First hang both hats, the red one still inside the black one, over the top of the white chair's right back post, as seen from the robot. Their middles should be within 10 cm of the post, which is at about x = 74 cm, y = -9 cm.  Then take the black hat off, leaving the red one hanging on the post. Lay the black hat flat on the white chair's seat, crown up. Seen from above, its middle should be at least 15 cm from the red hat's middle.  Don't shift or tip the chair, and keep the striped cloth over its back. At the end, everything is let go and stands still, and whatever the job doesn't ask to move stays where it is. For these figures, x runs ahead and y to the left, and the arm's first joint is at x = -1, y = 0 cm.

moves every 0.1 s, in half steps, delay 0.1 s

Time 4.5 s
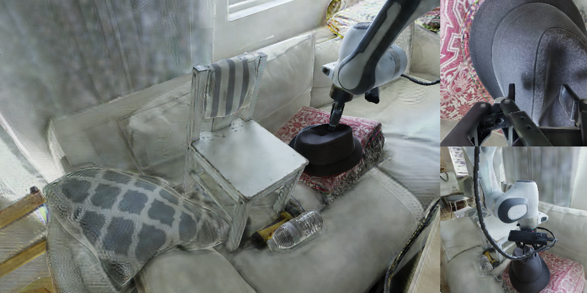C542 R590655446500600505463504407054e617496385

R496508504
R498504504
hold
hold
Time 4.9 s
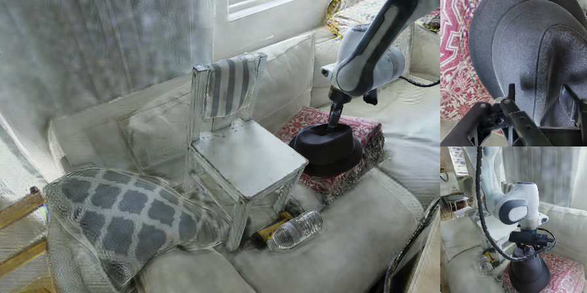C542 R590656447500600505463505407054e617498386

hold
R500502498500500500460
R500500498500500500460
R500500498500500500460
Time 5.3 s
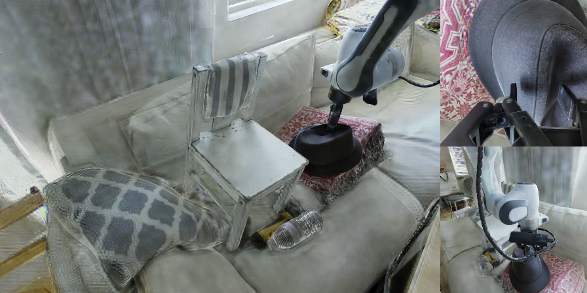C542 R590656447500600505463504407045e617498386

R500500498500500500460
R500500500500500500468
R500500500500500500469
R500500500500500500469
